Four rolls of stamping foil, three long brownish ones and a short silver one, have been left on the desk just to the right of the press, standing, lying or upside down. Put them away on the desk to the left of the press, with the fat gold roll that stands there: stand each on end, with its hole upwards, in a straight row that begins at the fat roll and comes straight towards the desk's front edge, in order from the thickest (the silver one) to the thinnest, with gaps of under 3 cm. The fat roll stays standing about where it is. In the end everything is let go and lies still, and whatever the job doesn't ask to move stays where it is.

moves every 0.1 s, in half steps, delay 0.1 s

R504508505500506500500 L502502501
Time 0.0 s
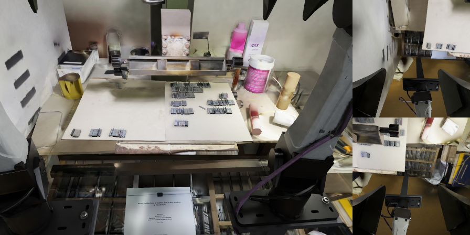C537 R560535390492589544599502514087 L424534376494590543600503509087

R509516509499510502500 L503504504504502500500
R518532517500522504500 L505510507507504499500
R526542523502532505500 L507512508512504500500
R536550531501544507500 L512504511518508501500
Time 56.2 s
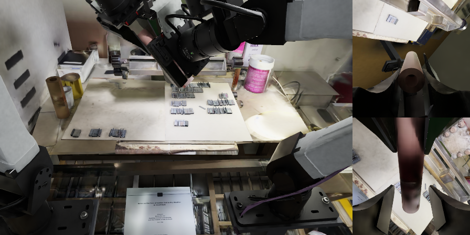C537 R502562377450552569558461571057 L491552382549584523566447553032

R549464468496510507500 L488510505503500504490
R560472503495516509500 L473516508506500510490
R564478533494518511500 L461518508508502514490
R568480555496518511500 L450522509511502517490
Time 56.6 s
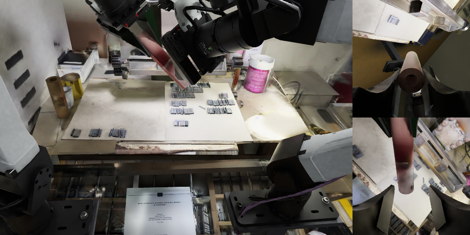C537 R509557374451549572563463568057 L490554382548585523567448552032

R538484534495506509500 L457516508511500513490
R528482529498498508500 L445512504514502517490
R527476533501494510500 L433508502515502519490
R546470550503500511500 L418510501517502523490
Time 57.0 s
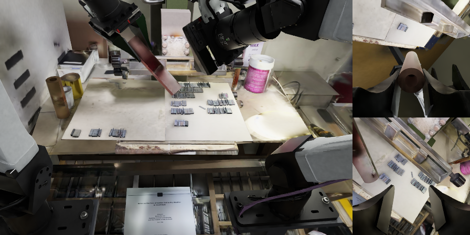C537 R520557382458550576572468561057 L484557382543587525570450551032

R526468537504496509500 L433510498513502518490
R516464538506490510500 L433510493512504520490
R521464545508490511500 L429510493511506522490
R542464561508496511500 L416512491512506525490
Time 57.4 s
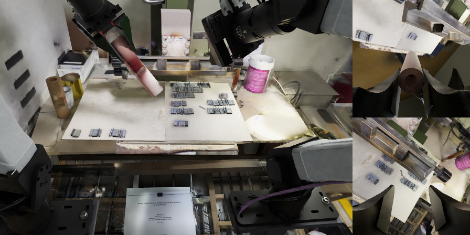C537 R529555388461549578577471557057 L475558383537588531574453548032

R523468546509494509500 L432510490507504520490
R516464545510490510500 L433510489506506522490
R522464551510490510500 L429510489505506523490
R544460565512496511500 L414512487504504525490
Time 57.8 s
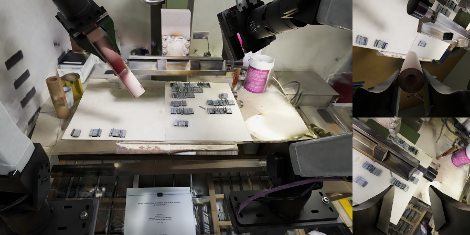C537 R538555394463549579580475554057 L465559383530589535578456544032

R527462551511494508500 L432510486502504522490
R523468549511492508495 L434512487502506522490
R530468553513492509495 L431514490502508522490
R548468567513496509500 L415516493504504525490
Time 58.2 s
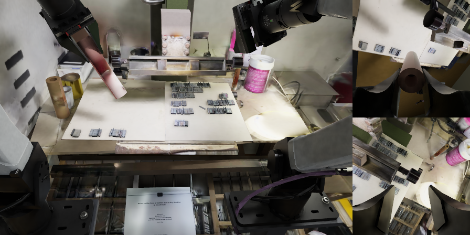C537 R546554401464547581584478550054 L456560384523589539582461542032

R534472555511494508500 L433514493502504522490
R528476554511492508500 L436514497504506523490
R532478558513494509500 L431512506507506524490
R550484571513498509500 L415514513509504525490
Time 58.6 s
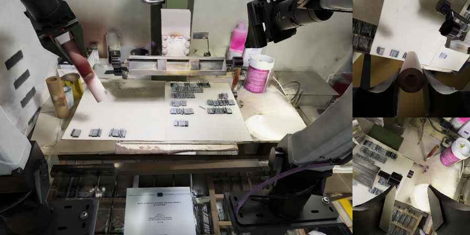C537 R554554409465545582586481547053 L447562384516590540585467541032

R536484556512496507500 L432512511508504523490
R530490557514496508500 L434516516508506523490
R527496563514496508500 L432522520507506524490
R539510574513498509500 L418526526508504527490
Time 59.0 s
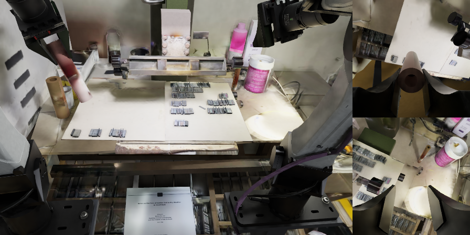C537 R562557416466543584588484544053 L438563385510589544588472538032

R529504559511498508500 L433522523506504522490
R521510557511498508500 L436532526504504523490
R515516560513498509500 L435540528505506523490
R519536570511500513500 L425548532506504526490
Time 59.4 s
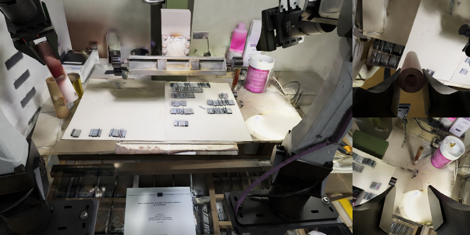C537 R567562423467541585590486542053 L430565388503588547591478536032

R516530554509500512500 L437538527504502523490
R511532551509500512500 L443540533506502522490
R506540551510500510500 L449548536508504523490
R505562557507502513500 L446564537508502523490
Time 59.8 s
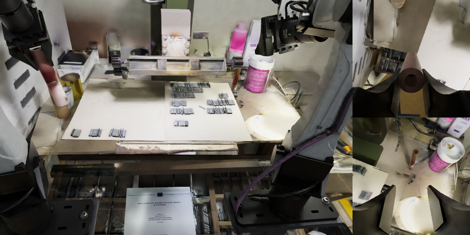C537 R570569431468538587591488539053 L423571392498587550593483533032

R500556541505500512500 L451550531506500519490
R496556541505502512500 L453548536509500521490
R496556545508502511500 L455550541511500522490
R495570554506504510500 L456564542510500524490
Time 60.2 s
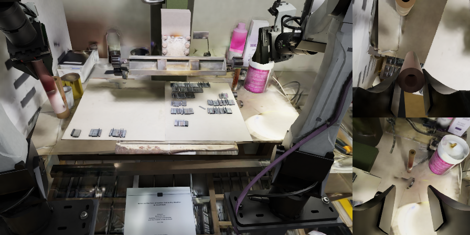C537 R571578438468536588593491537053 L420580395494585552594488531032

R493560542504504509500 L461550534507500520490
R491552545504504509500 L464548537509500521490
R492544553509506509500 L465544543512500520490
R492552557507506508500 L468552542510500519490
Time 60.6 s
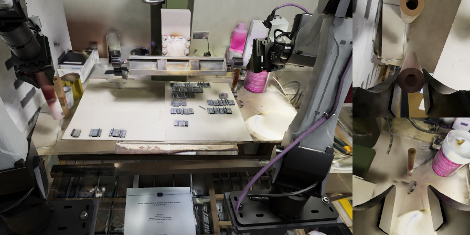C537 R570588443468535588593495536053 L417588399489583554595492531032

R493546555507506508500 L471550537508500518490
R498518542509504505500 L475530530508500515490
R500506541510504503500 L478520529508502515490
R497508539510504503500 L480520528506500515490
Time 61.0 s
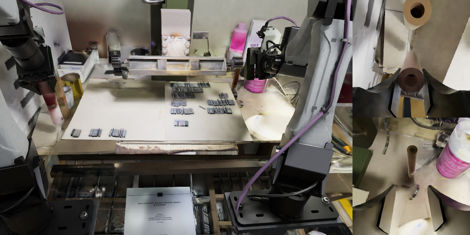C537 R569596448469534589594499534053 L414595402486581556595495531032

R495518538507502504500 L483526523502500513490
R492524532 L484530516501500510490
R495522527 L486526513500500509490
R496516528 L484522512501500510490
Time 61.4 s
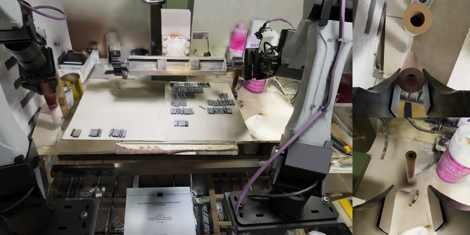C537 R568598451469532589594499533053 L413598405485580558595496530032

R496516528504502502500 L484522512501500510490
R495518527 L484522512501500510490
R495518522 L485522510500500509490
R497514519 L486518508500500509490
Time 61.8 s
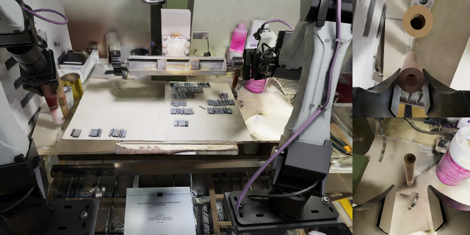C537 R568600453469531590594498533053 L413600406484580559595497530032

R499512515 L487514507500500509490
R499510515 L488512505500500509490
R499510515 L489512503498500508490
R498510512 L487512502498500508490
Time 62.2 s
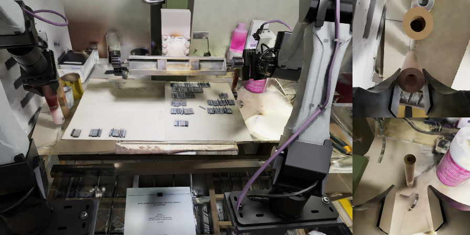C537 R568600454469531590595498533053 L413600407484579559595497530032

R497510510 L490510501498500508490
R497504505 L493506501
R500500504 L496502503
hold
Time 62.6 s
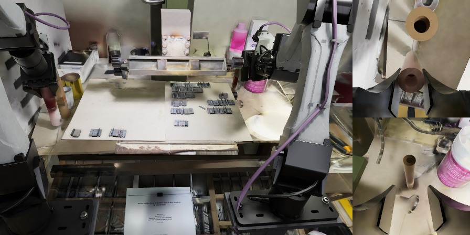C537 R567601455469531590595499532053 L411602407482579558595500530032

hold
hold
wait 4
R493504512 L499506511
R486510526 L496514520
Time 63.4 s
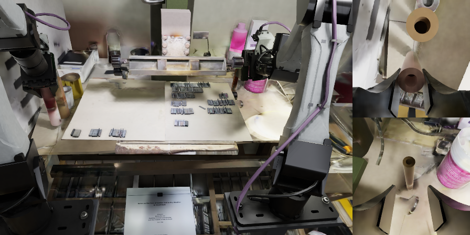C537 R567601456469530590595499532053 L411602407481579558595501530032

R479514539 L494518524
R475518541499500502500 L491512529
R482518533 L490496531508500502490
R489516528 L494500524506500501490
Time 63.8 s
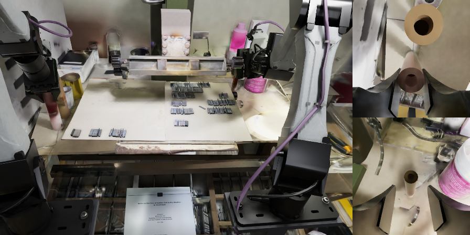C537 R564603463469529591594498533053 L411607408482580557596501530032

R497512514 L497500514
R497508505 L497500510
R497510496495500502500 L497500505
R498510495495500502500 L497500505
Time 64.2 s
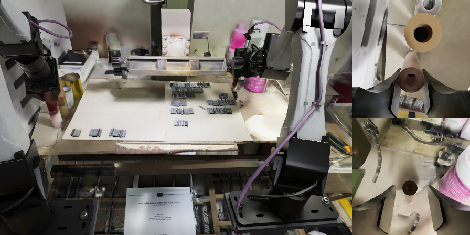C537 R564603466469528591594498533053 L411607410481579559596501530032

R496510495495500502500 L498500504
R496510495495500502500 L500500504
R497510496 L498500504
R497510496
R499508497496500500460 L499500502498498499540
R499504497497500501460 L500500500498500499540
